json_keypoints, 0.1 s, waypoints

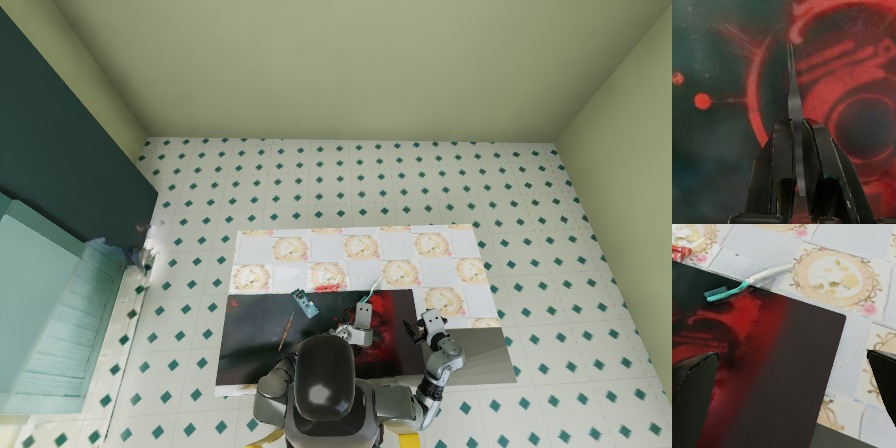R 238 -271 147, 73 33 -59, 40 -92 -3, 82. L 225 -96 44, 33 -5 -94, -15 -99 0, 5. Camera 3 -8 1156, 50 0 -87, 0 -100 0
{"right": {"points": [150.1, -311.0, 217.9, 217.8, -224.2, 148.1, 258.3, -317.5, 145.5]}, "left": {"points": [185.9, -89.8, 157.6, 223.2, -107.9, 44.2, 227.1, -83.1, 44.3]}}

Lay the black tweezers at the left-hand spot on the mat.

{"right": {"points": [150.1, -311.0, 217.9, 217.9, -224.2, 148.2, 258.3, -317.6, 145.6]}, "left": {"points": [185.4, -87.7, 157.4, 223.7, -103.4, 44.3, 226.7, -83.6, 44.3]}}
